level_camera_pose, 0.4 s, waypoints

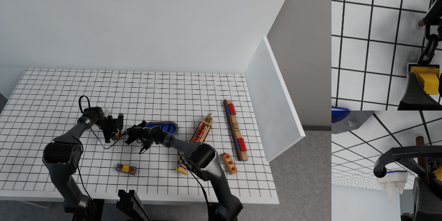R -176 919 465, -65 64 41, -55 -3 -83, 9. L -247 944 458, 24 97 3, 7 1 -100, 30. Camera 988, 1 84 54, 100 -2 0
R456730366435564541445497417009 L438736365524597503507501400030

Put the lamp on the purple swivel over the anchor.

R456730366435565540446497416035 L438736365524597503506501400018
